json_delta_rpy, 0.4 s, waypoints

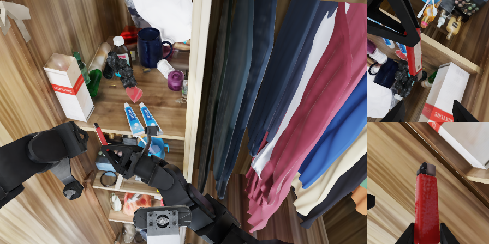R 323 140 443, 45 88 14, 64 -21 -74, 23. L 298 193 518, 73 -17 -66, -16 90 -41, 43. Camera -70 -10 983, 66 -6 -75, -6 -100 3

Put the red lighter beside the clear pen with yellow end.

{"right": {"position": {"x": -0.3, "y": -0.2, "z": 0.3}, "grip": 0.00}, "left": {"position": {"x": -1.3, "y": 0.2, "z": -2.4}, "rotation": {"roll": 0.2, "pitch": 0.7, "yaw": 0.1}, "grip": 0.45}}
